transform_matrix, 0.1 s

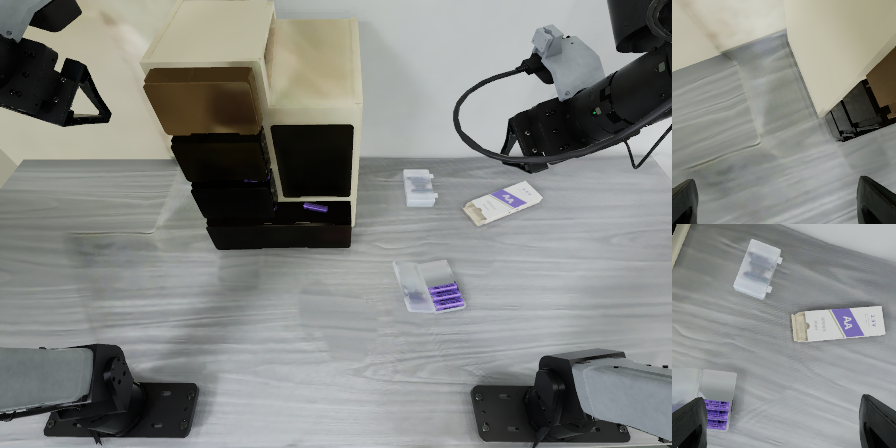R 268 -258 273, 52 10 -85, 34 -94 10, 75. L 275 313 333, 54 -8 -84, -30 -95 -10, 79. Camera -85 -8 573, 60 1 -80, 1 -100 -1
right matrix: 0.784 0.337 0.521 0.268 0.338 -0.936 0.096 -0.258 0.520 0.101 -0.848 0.273; gripper: 0.075
left matrix: 0.786 -0.303 0.539 0.275 -0.308 -0.948 -0.083 0.313 0.535 -0.101 -0.839 0.333; gripper: 0.079

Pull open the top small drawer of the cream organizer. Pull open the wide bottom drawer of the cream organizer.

right matrix: 0.692 0.450 0.565 0.268 0.461 -0.877 0.134 -0.225 0.556 0.168 -0.814 0.263; gripper: 0.070
left matrix: 0.672 -0.458 0.582 0.273 -0.463 -0.873 -0.153 0.295 0.578 -0.167 -0.798 0.348; gripper: 0.075
